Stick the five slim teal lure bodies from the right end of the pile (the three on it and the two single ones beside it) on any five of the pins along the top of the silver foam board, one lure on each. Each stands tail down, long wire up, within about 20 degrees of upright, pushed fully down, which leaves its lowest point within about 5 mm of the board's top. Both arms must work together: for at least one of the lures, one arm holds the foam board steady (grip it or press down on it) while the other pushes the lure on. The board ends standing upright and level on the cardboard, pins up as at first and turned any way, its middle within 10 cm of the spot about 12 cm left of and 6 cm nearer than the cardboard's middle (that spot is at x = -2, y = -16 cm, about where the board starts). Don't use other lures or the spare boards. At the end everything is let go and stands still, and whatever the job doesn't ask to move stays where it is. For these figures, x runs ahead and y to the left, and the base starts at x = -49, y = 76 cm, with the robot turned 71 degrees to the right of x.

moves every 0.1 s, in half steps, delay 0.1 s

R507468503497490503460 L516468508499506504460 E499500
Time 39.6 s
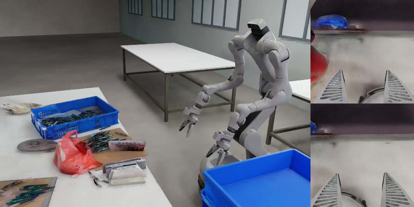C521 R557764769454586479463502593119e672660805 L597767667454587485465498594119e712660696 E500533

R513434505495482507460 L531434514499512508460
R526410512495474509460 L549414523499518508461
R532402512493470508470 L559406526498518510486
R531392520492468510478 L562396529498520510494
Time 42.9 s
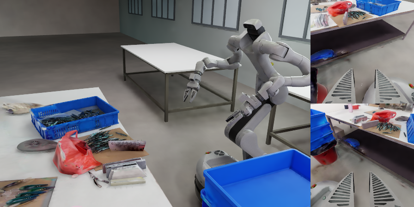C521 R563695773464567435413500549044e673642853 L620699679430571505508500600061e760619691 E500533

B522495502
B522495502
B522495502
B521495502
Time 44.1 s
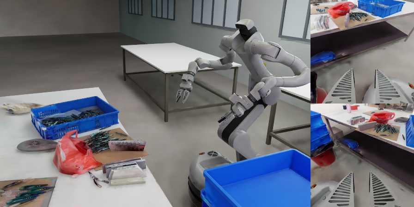C521 R548695768464567435412500548044e657642850 L606699675430571505507500600061e746619688 E500533

B522495502
B522495502
B522495502
B521495502
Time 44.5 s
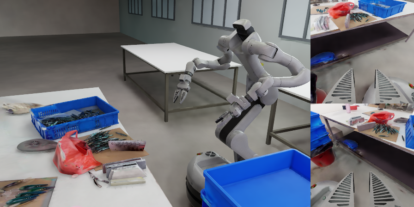C521 R543695767465567434412500547044e652642849 L602699674430571504506500600061e741619687 E500533

B521495501
B521495501
B521495502
B522495502
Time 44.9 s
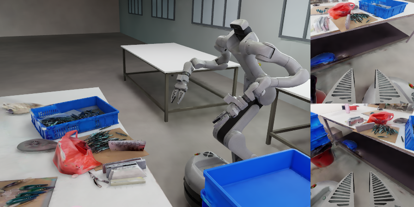C521 R538695765465567434412500547044e647642848 L597699673430571504506500600061e737619686 E500533

B522495502
B522495502
B522495502
B522495502
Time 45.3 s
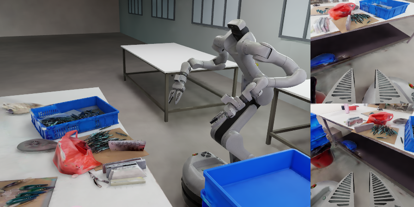C521 R533695764465567434412500547044e641642847 L592699671430571504506500600061e732619686 E500533

B521495502
B521495502
B521495502
B521496502
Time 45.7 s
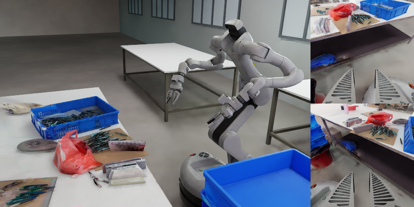C521 R528695762465567434411500546044e636642845 L588699670430571504506500600061e727619685 E500533

B522496502
B522496502
B522495502
B522495502
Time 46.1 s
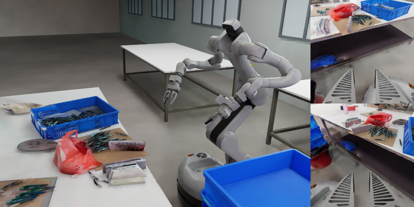C521 R524695760466567434411500546044e631642844 L583699668430571503505500600061e723619684 E500533

B522495502
B522495502
B522495502
B521495502
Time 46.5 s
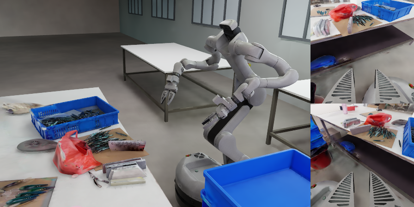C521 R518695759466567434411500546044e626642843 L579699667430571503505500600061e718619683 E500533

B521495502
B521495502
B521495502
B522495501
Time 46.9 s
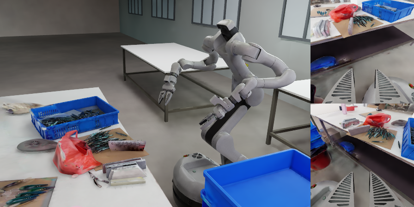C521 R514695757466567434411500545044e621642842 L574699666430571503504500600061e713619682 E500533

B522495502
B522495502
B522495502
B522495502
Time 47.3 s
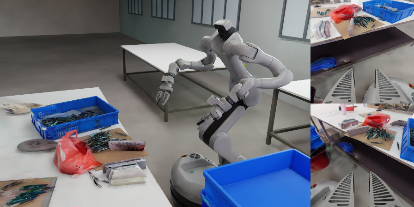C521 R509695756466567434411500545044e615642841 L569699664430571503504500600061e709619681 E500533

B521495502
B521495502
B521495502
B521495502
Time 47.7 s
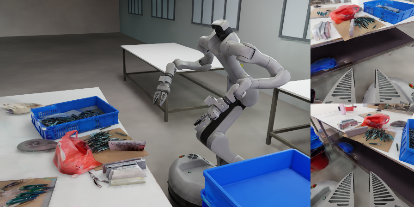C521 R504695754467567433411500545044e610642839 L565699663430571502504500600061e704619680 E500533

B522495502
B522495502
B522495502
B522495502
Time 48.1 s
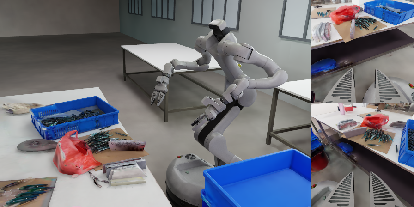C521 R499695752467567433410500545044e605642838 L560699662430571502503500600061e700619679 E500533

B522496502
B522496502
B521496501
B521495501
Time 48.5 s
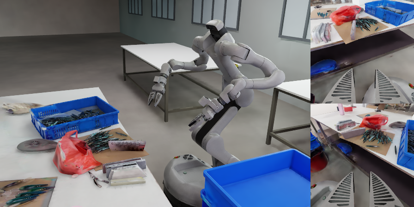C521 R494695751467567433410500544044e600642837 L556699660430571502503500600061e695619678 E500533

B521495502
B521495502
B522495502
B522495502
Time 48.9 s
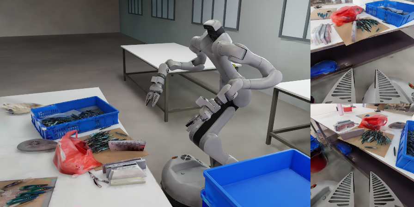C521 R489695749467567433410500544044e595642835 L551699659430571502503500600061e690619677 E500533

B522495502
B522495502
B522495502
B521495502
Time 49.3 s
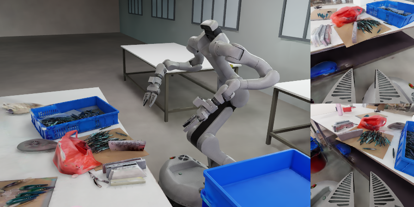C521 R484695747467567433410500544044e589642834 L546699657430571501502500600061e686619676 E500533

B521495502
B521495502
B521495502
B522495502
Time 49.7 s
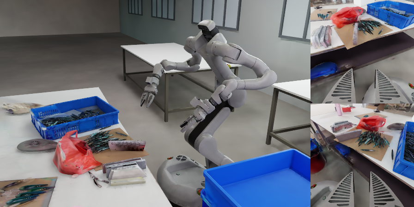C521 R479695746468567433410500543044e584642833 L542699656430571501502500600061e681619675 E500533

B522495502
B522495502
B522495502
B522495502
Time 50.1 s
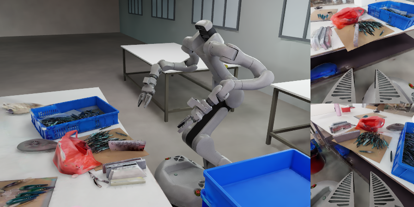C521 R474695744468567433410500543044e579642831 L537699654430571501502500600061e676619674 E500533

B521495502
B521495502
B521495502
B521495502
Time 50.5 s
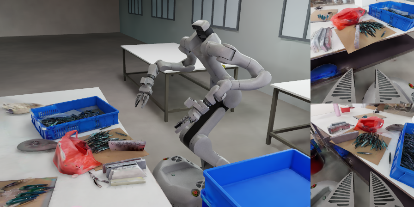C521 R470695742468567433410500543044e574642830 L533699653430571501501500600061e672619673 E500533

B522495502
B522495502
B522495502
B522495502
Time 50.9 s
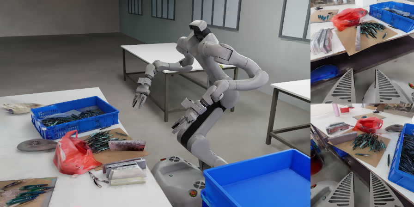C521 R465695740468567433409500542044e569642829 L528699651430571500501500600061e667619672 E500533

B522495502
B521495501
B521495502
B521495502
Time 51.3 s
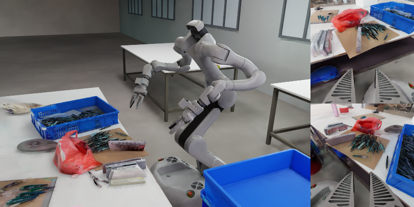C521 R460695739469567432409500542044e563642827 L524699649430571500501500600061e662619671 E500533

B521495502
B522495502
B522496502
B522496502
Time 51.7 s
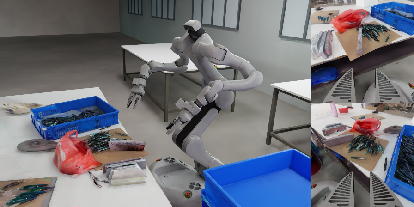C521 R455695737469567432409500542044e558642826 L519699648430571500500500600061e658619670 E500533

B522495502
B521495502
B521495502
B516496501
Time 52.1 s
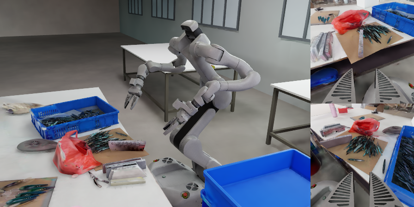C521 R450695735469567432409500541044e553642824 L515699646430571500500500600061e653619669 E500533

B512497501
B507497500
hold
hold
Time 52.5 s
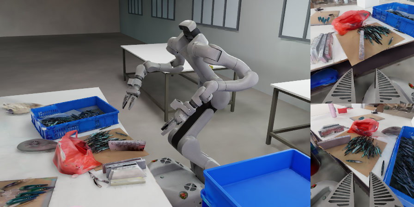C521 R447695734469567432409500541044e550642823 L512699645430571500500500600061e650619668 E500533

hold
hold
R497510483504482500484 L494506499
R494518466506464501484 L489510499
R479514459508456506493 L483516494
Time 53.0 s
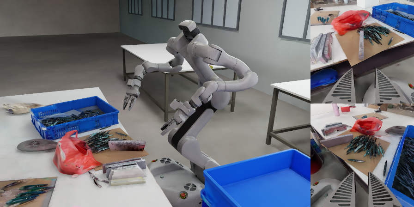C521 R448697732476568431406501534031e544642825 L511699646430571500500500600061e650620668 E500533

R474512461510456507500 L480518491
R471510464510458507500 L478520490
R467506467510458507500 L477520492
R463504465507458508500 L477520492
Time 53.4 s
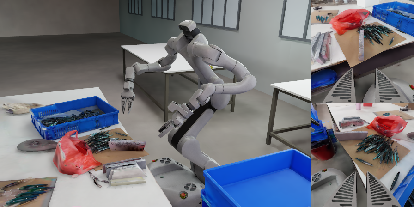C521 R447701723497572430400499504027e522640826 L507703646430571500500500600061e647624665 E500533

R459502465507458508500 L477520492499498502500
R457500464508458511500e381474466 L476520489
R451494464508460511500e384474456 L474518490
R451488464506460510500 L474518490
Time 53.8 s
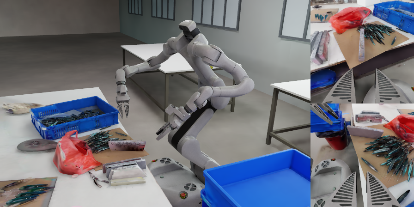C521 R446706717517576437404499473027e501638820 L503707645430571500499499600061e643629664 E500533

R449488458504460511500 L474518490
R457490451503458508500 L474518490
R462494449504458506500e398464416 L476520491
R456492448505458509500e392436420 L478520490
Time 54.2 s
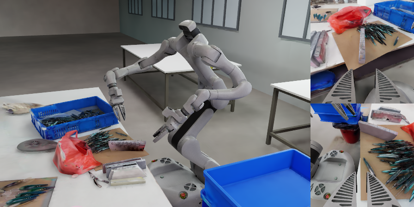C521 R443710711534579449416500445027e483636805 L499711644429571500499499600061e639633662 E500533

R440480449502460510500 L478518490
R442476444499462511500 L477516492
R454480443502464510500 L477516492
R477492445501470507500 L478518490
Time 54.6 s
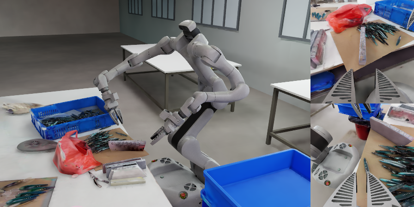C521 R439713705544582464435502424027e466626788 L495715644429571500499499600061e635636660 E500533

R489498444499478506500 L478518490
R512516457498486504500 L480514491
R520526467499494502500 L480510491
R517534482 L484508492
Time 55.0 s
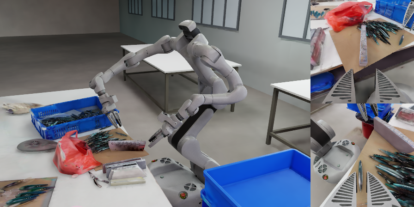C521 R439715696546584470445500416027e462622773 L492719643430571500499499600061e632639659 E500533

R514540493e502502481 L486506493
R507524499e499496488 L489502495
R492496489 L494500495
R494494490 L495498496
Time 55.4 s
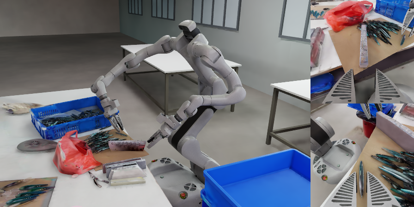C521 R441721696546584472446502416027e462623770 L490720643430571500499499600061e630641658 E500533

R498496495 L495498496
R500496496 L495498496
R500496496 L498498495
R498498495
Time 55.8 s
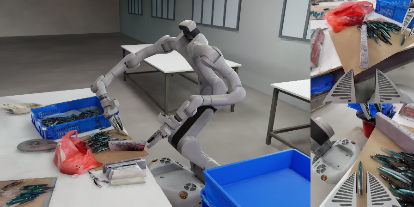C521 R441721695546584471446501416027e462623770 L490720643430571500499499600061e630641658 E500533

R497498496
hold
hold
hold
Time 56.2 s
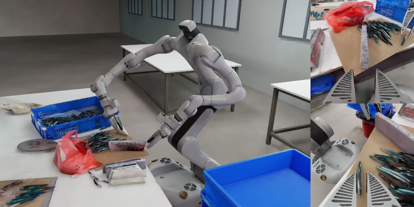C521 R441721695546584471446501416027e462623770 L489720642429571500499500600061e630641658 E500533

hold
R504508502 L492502498
R506516505 L485504499
R509522509500502500500 L481504502
R508524511e498498513 L482506500
R507524514 L482506500
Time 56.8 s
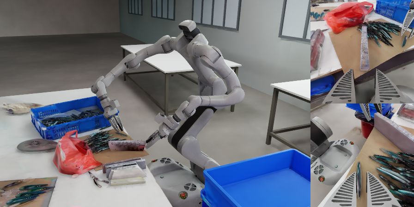C521 R442723695546584470445500416027e463624771 L487720642429571499499500600061e628642657 E500533

R496510503 L481506502
R500512500 L481506502
R503514504 L482506500500498500500
R505514504 L482506500
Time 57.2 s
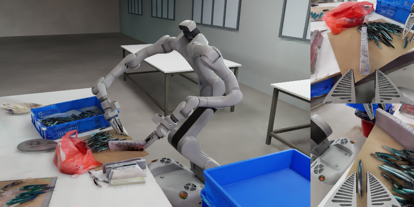C521 R441725695545584470445500417027e463624770 L483721642429571499499500600061e624645656 E500533

R505512504 L483506503
R505508503e496494498 L490504502
R505506504e495492502 L496502503
R494498499
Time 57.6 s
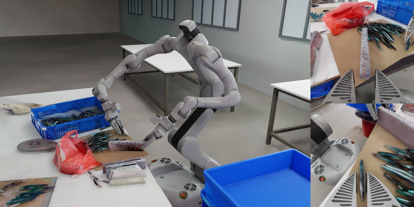C521 R442727696546584470445501417027e463624769 L480721642429570499499501600061e622646656 E500533

hold
hold
R504504506
R504504506
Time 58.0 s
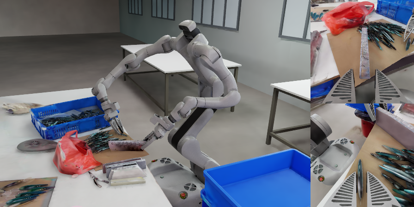C521 R442726695546584470445500417027e463623769 L480722642429570499498500600061e622646656 E500533

R500502504
R496502503
hold
hold
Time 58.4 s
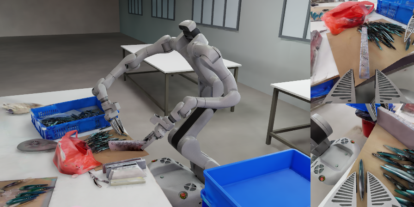C521 R442727696546584470445500416027e463623769 L480722642429571499498500600061e622646656 E500533

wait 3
R498502499
hold
hold
R504500500
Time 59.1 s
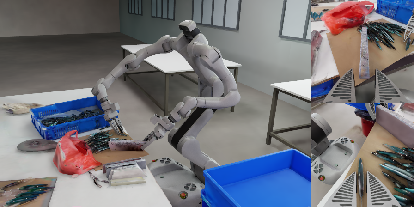C521 R441727696545584470445500417027e463623768 L480722643429571499498500600061e622646656 E500533

R504500500
hold
hold
hold
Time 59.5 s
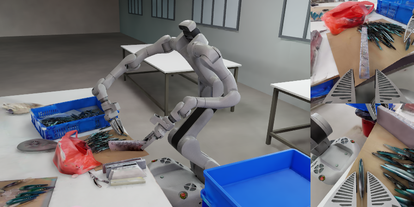C521 R442727696546584470445500416027e463624768 L480722643429571499498500600061e622646656 E500533

hold
R500502500
hold
hold
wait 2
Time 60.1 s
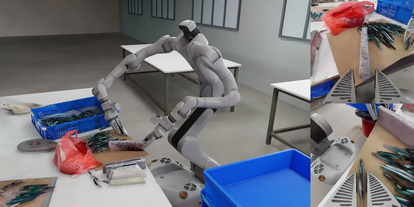C521 R442727696546584470445500416027e463624768 L480722643429571499498500600061e622646656 E500533

hold
R500502500500502500473 L500500500500500500460
R500502500500502500473 L500500500500500500460
R497502501500502500489 L500500500500500500476
R497502501500500500490 L500500500500500500494
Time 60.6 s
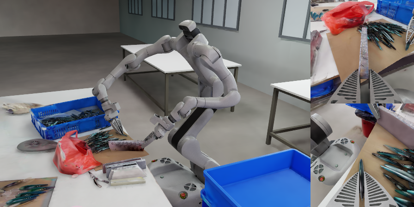C521 R442727696546584470445500417010e463623769 L480722643429571499498500600026e622646656 E500533

R499476497504508497490 L500500500500500500493
R503452493506514492490 L500500500500500500493
R495438487510536485490
R494444484516552476490e474448545
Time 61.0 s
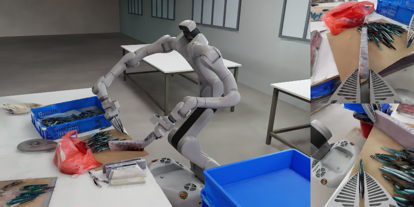C521 R443722694547582469438505421010e461620773 L480722643429571499498500600026e622646656 E500533

R491452482523570469490e480454537
R484452477527580466490
R491458478529584458490 L501500498500500500504
R493464481528584456490 L500500500500500500490
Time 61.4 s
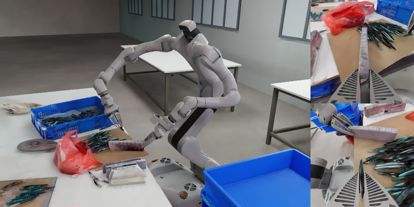C521 R443713689548577457413533463010e458613780 L480722643429571499498500600026e622646656 E500533

R494466480529584454490
R501468485528582451490 L500500500500500500504
R503474484525580448490
R506478487524580445490
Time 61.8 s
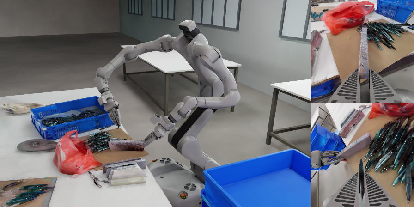C521 R441704682542570442426563522010e458612783 L480722643429571499498500600026e622646656 E500533

R505482489525580443490e524542529 L500500500500500500490
R507482490522580440490e531540552
R511484490521584432490e538532580 L500500500500500500504
R509476482520594425490e545522605
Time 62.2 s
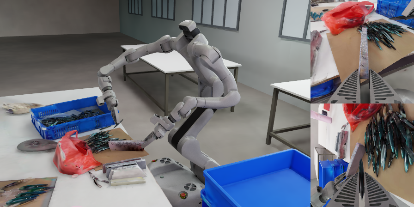C521 R440699677533564431469577556010e461617788 L480722643429571499498500600025e622646656 E500533

R499470473518606416490e556516620
R503474479518614407490e634622601 L500500500500500500490
R511486485515616399490e685680559
R541512502513618384490e718700526 L500500500500500500504
